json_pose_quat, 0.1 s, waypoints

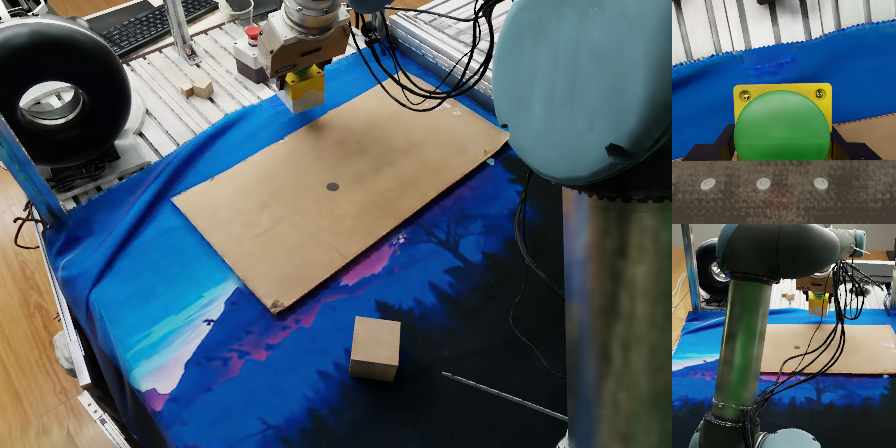R 781 -75 99, 28 -5 -96, -17 -98 0, 71. Camera 178 361 629, 45 -40 -79, -64 -77 2
{"arm": {"position": [0.781, -0.075, 0.099], "rotation": [0.011, 0.986, -0.086, 0.141], "gripper": 0.071}}

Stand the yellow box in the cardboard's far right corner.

{"arm": {"position": [0.736, -0.181, 0.102], "rotation": [0.006, 0.989, -0.025, 0.147], "gripper": 0.030}}
